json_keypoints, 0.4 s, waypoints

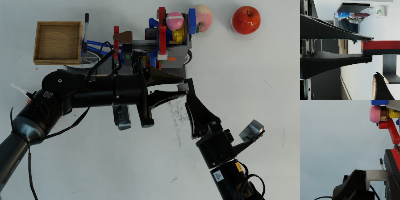R 341 -89 242, 91 42 2, 2 1 -100, 13. L 362 -54 276, 18 -95 -26, 98 18 3, 22. Camera 96 -8 934, 34 1 -94, 2 -100 0
{"right": {"points": [231.8, -139.7, 239.5, 340.3, -89.2, 258.2, 340.8, -88.9, 225.0]}, "left": {"points": [341.1, 60.0, 306.4, 382.7, -50.4, 276.3, 341.8, -57.7, 275.1]}}

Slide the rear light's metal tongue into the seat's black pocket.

{"right": {"points": [237.2, -136.9, 241.2, 347.0, -88.0, 249.2, 347.6, -90.3, 229.3]}, "left": {"points": [327.6, 93.9, 312.2, 370.2, -13.8, 274.8, 330.1, -20.1, 269.6]}}
